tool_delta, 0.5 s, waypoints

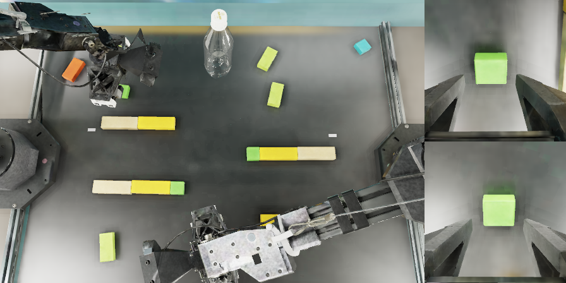R -1 660 -36, -1 100 0, -27 0 96, 43. L -220 666 322, 1 100 0, -14 0 -99, 44. Camera 704, -1 96 27, 100 1 0

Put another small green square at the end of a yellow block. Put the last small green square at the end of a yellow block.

R500500521499499500501 L500500516500500501501
